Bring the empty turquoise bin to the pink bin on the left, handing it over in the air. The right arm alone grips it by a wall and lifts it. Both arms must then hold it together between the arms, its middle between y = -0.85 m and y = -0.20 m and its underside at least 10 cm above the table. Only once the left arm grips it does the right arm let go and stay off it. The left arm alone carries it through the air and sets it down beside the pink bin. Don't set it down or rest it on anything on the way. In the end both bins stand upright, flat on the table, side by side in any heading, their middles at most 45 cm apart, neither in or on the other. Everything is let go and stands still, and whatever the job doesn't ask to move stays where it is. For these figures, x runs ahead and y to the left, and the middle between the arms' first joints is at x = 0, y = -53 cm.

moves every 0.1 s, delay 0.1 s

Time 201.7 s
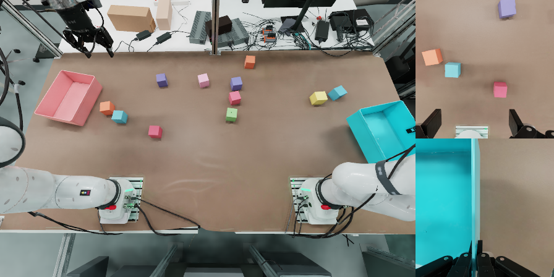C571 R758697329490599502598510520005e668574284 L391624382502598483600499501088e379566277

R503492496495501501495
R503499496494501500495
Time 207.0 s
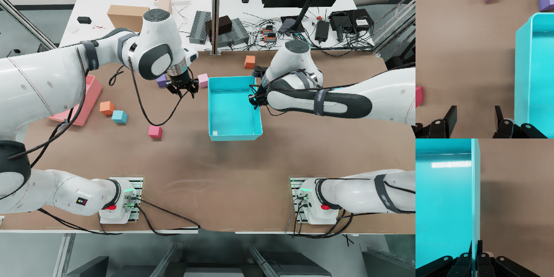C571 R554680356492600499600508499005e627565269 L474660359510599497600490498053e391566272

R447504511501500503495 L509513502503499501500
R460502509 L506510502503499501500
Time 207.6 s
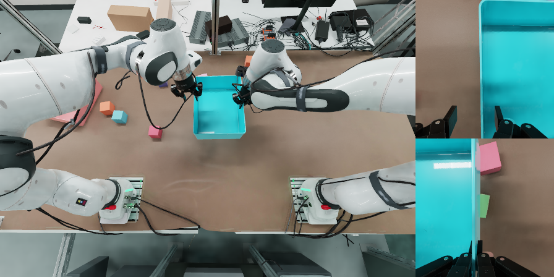C571 R539681358490600499600510499005e622568279 L477664359511599498599489499053e392567274

R492498501
R492499501
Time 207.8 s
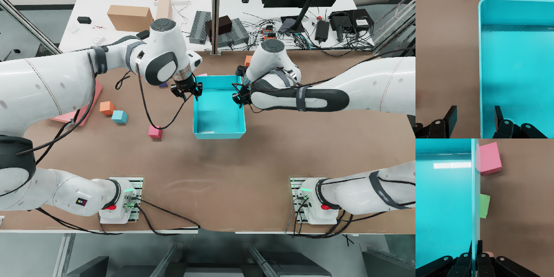C571 R539681358490600499600510499005e622568279 L477664359511599498599489499053e392567274

R493499501
R495500502
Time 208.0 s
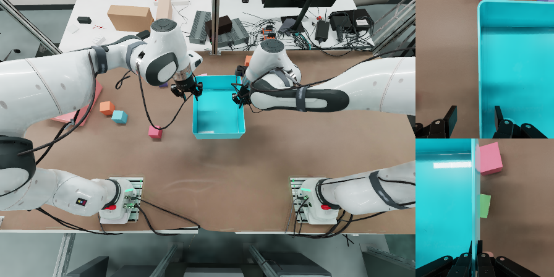C571 R538681358490599499599510499005e622568279 L477664360510600499600490499053e392567274

R497501503
R498501503
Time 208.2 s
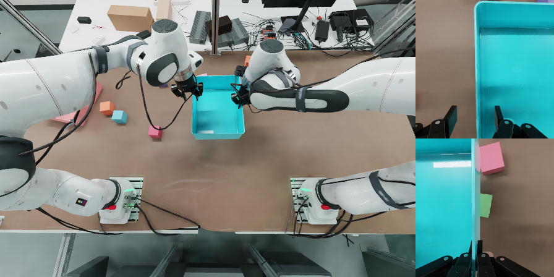C571 R537681358490599500599510500005e622568279 L478664359510600500600490499053e392567274

R499501503
R500501502
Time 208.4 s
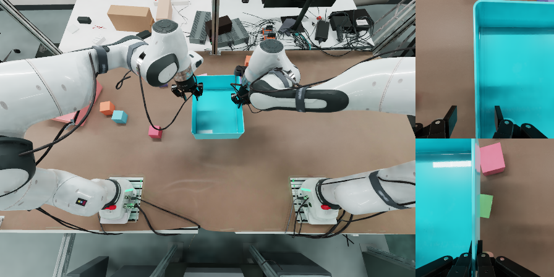C571 R537681358489599500599511500005e622568279 L478664359509600500600491499053e392567274

hold
hold
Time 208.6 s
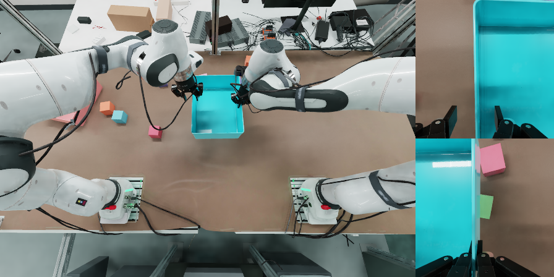C571 R537681359489599500599511499005e622568280 L478665359509600500600491499053e392567274

hold
hold
